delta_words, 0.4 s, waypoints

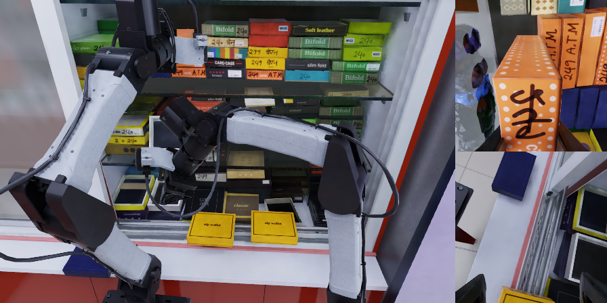R -153 417 557, -59 80 12, -23 -31 92, 69. L -139 106 720, 5 -1 100, -2 100 2, 28. Camera 664, 0 49 87, 100 0 0

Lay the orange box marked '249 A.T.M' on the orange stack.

R left 68 down 26 away 3 tipnear 6 cw 7 tipleft 2 open 1 L right 8 up 10 away 30 tipaway 2 cw 2 tipright 1 close 28
